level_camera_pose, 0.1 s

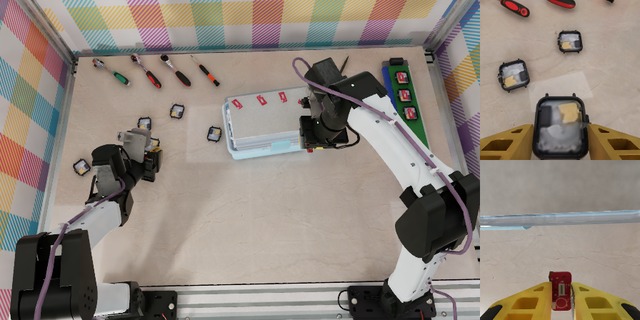R 156 758 330, -18 98 1, 98 18 8, 13. L -257 835 353, 21 56 80, 97 -1 -25, 37. Camera 902, -2 93 36, 100 2 0
R539690332482598501598518508013 L436709338521556580597499475037

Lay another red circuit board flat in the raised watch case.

R537684325478597502592522468000 L455705328538554575589499455000
